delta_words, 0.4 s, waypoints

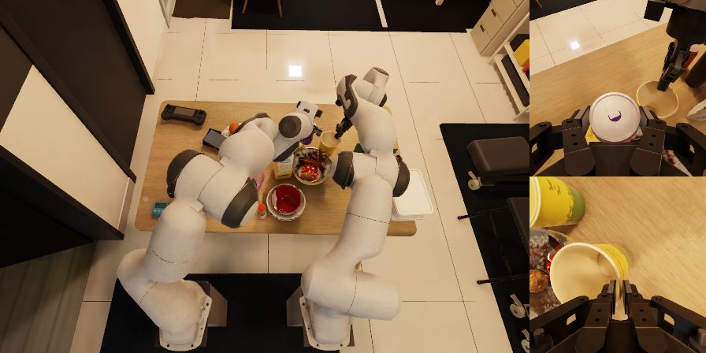R 357 1137 794, -30 92 -25, 71 39 59, 9. L 196 1000 741, 32 76 57, 87 1 -50, 53. Camera 1257, 2 89 45, 100 -2 0

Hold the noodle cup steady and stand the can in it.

R right 0 open 1 L right 12 up 2 near 5 tipaway 0 open 1
